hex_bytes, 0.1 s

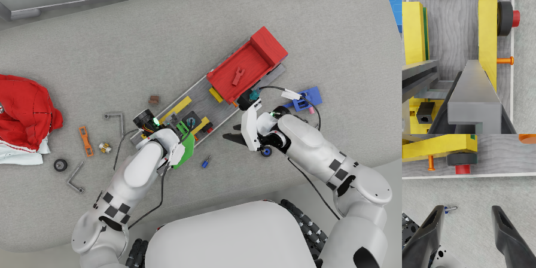R 78 946 95, -64 76 9, 66 48 58, 35. L -30 944 92, 37 85 37, 64 6 -77, 10. Camera 1023, 1 100 9, 100 -1 0

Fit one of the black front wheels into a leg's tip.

7FD8047FE800800800296800800800800800800FFF
